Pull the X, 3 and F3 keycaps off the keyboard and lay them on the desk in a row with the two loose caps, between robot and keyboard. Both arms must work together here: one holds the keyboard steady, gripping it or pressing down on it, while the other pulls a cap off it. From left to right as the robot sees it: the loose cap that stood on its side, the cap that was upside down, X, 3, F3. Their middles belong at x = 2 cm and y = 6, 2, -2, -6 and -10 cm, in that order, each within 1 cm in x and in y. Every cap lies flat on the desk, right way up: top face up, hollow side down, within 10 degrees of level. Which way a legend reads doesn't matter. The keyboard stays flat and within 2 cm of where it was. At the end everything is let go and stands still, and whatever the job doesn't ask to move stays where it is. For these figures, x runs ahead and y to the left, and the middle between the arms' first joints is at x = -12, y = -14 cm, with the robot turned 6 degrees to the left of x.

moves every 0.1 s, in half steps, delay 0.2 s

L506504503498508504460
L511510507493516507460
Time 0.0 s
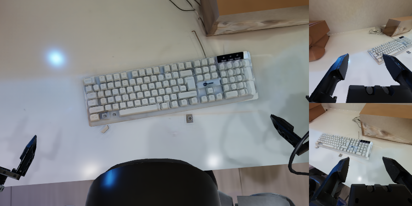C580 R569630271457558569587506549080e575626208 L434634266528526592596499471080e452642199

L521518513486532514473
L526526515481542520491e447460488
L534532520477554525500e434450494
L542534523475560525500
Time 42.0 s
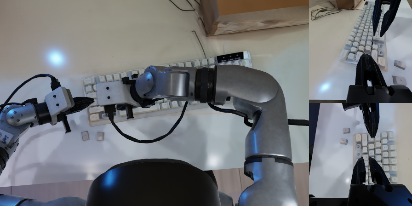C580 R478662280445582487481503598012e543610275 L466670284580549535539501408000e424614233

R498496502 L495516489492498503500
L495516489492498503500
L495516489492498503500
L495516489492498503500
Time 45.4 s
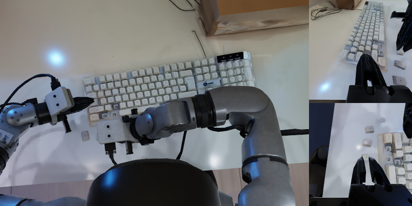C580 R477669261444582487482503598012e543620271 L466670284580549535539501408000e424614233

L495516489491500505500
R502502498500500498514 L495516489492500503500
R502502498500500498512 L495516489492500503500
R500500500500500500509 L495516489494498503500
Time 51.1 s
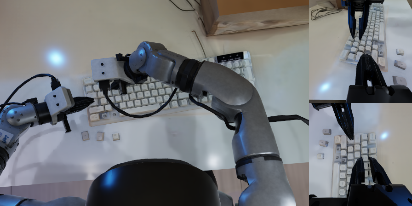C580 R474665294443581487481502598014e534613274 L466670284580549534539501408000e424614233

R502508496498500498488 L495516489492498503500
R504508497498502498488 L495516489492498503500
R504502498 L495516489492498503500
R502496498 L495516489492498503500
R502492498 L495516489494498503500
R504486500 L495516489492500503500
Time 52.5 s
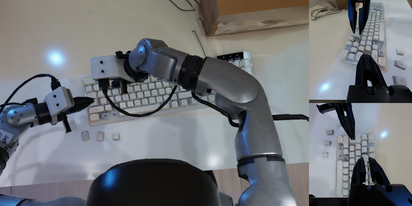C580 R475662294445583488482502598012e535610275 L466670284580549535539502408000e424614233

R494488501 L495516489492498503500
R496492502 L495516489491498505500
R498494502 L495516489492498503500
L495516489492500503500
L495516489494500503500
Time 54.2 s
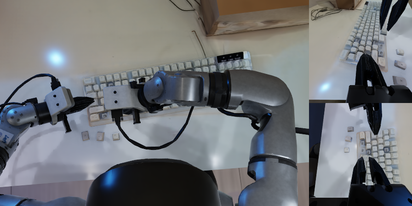C580 R483660275444582488483503599012e549613273 L466670284580549535539501408000e425614233

R517532446 L495516489492498503500
R508524471506498501490 L495516489492498503500
R505520478 L495516489492498503500
R502516486 L495516489492500503500
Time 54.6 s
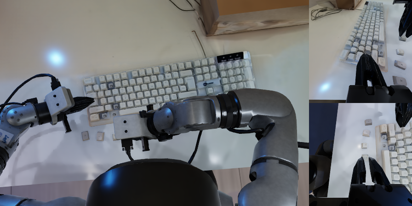C580 R487665262444582486482504598012e553620268 L466670284580549535539501408000e424614233

R499516488 L495516489492498503500
R497514490 L495516489492498503500
R499516490 L495516489492498503500
R499512490 L495516489492498503500
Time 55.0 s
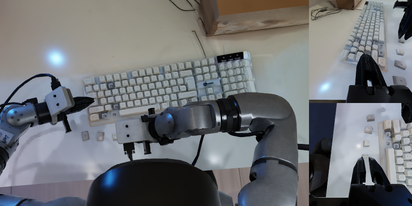C580 R488667261444582488482502598012e553622267 L466670284580550535539501408000e424614233

R497508490 L495516489494498503500
R497504490 L495516489492498503500
R499504490 L495516489492500503500
R499504490 L495516489492500503500
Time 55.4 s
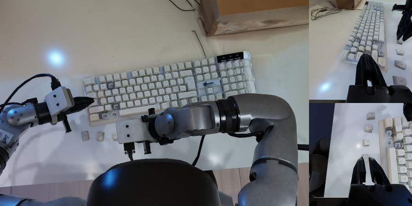C580 R488669261444582488482502598012e554622267 L466670284580549535539501408000e424614233

R499504490 L495516489492500503500
R499502492 L495516489492498503500
R499502492 L495516489494498503500
R501502494 L495516489494498503500
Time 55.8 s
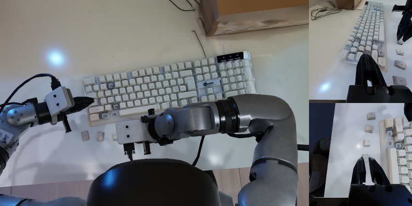C580 R487669261444582488482502598012e554623267 L466670284580550534539501408000e425614233

R502502496 L495516489492498503500
L495516489492500503500
L495516489492500503500
L495516489492500503500
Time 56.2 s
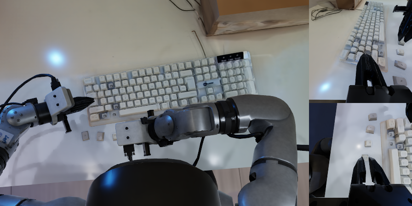C580 R487669260444582487481502598012e553623267 L466670284580549535539502408000e424614233

L495516489492500503500
R502502500500500500514 L495516489492498503500
R502500500500500500513 L495516489492498503500
R500500500500500500509 L495516489492498503500
R496496503 L495516489492498503500
R496496503 L495516489492498503500
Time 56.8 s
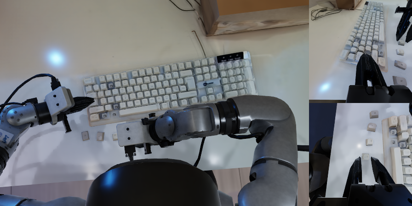C580 R488670260445582487481503598023e554623267 L466670284580549535539501408000e425615233

R496496502 L495516489492498503500
R496484503 L495516489492498503500
R496472503 L495516489492498503500
R494464519 L495516489492498503500
R494464534 L495516489492498503500
R485462571 L495516489492500503500
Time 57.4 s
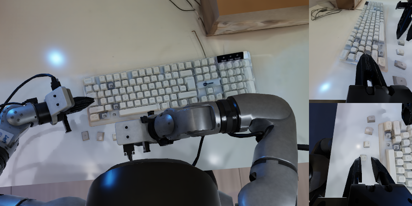C580 R487666261443582488481501598024e553621268 L466670284580549535539501408000e425614233

R480462598 L495516489492500503500
R473466628498504500495 L495516489492498503500
R469474641498504502495 L495516489492498503500
R474492632 L495516489494498503500
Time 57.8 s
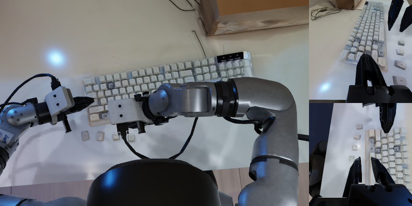C580 R484659273444582486480503598023e550614272 L466670284580549534539501408000e425614233

R482506619 L495516489494498503500
R491518592 L495516489492498503500
R497524572 L495516489491500505500
R504518547 L495516489491500505500
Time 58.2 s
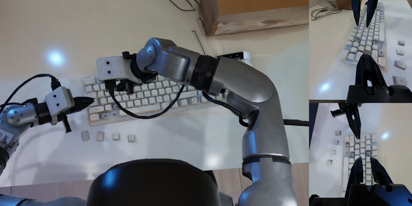C580 R478658293443581485480504598019e540610275 L466670284580549535539502408000e425615233

R507510529 L495516489492500503500
R506504517 L495516489494500503500
R503506508 L495516489494500503500
R503506506 L495516489494498503500
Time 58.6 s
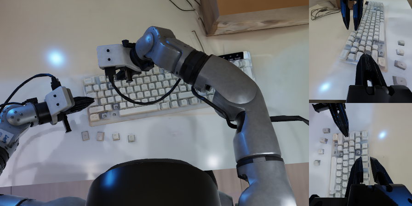C580 R477661300443581486481504598019e535611274 L466670284580550535539501408000e424614233

R503508506 L495516489494498503500
R503508506 L495516489492498503500
R503508506 L495516489491500505500
R505506507 L495516489491500505500
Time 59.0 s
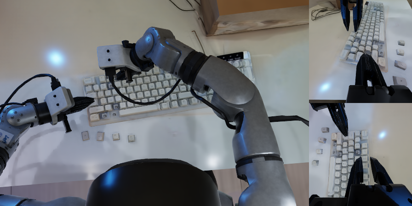C580 R477663300443581486481503598019e534612274 L466670284580549535539502408000e424614233

R503506506 L495516489492500503500
R503506506 L495516489494500503500
R505504507 L495516489494500503500
R505502507 L495516489494498503500
